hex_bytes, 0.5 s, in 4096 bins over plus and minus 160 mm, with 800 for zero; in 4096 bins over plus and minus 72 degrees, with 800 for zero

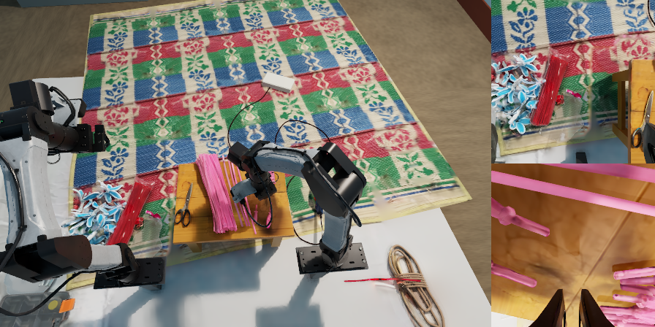R 46 888 403, 12 99 2, -44 3 90, 13. L -429 613 425, -3 89 46, 100 0 8, 98. Camera 1186, -1 86 51, 100 1 0

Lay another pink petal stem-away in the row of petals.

7F080B8038137FCE51DF9800800800800800800000
